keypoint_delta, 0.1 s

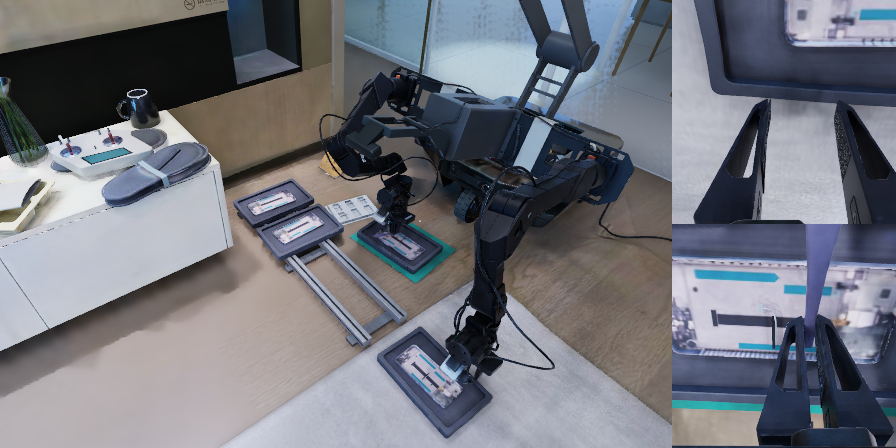R 190 954 1055, -10 99 -11, -69 2 72, 7. L 319 936 543, 1 100 -2, -61 2 79, 33. Camera 1024, 0 66 75, 100 0 0

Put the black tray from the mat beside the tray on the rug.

R460500549508502520518502510 L505499573497499506505501501
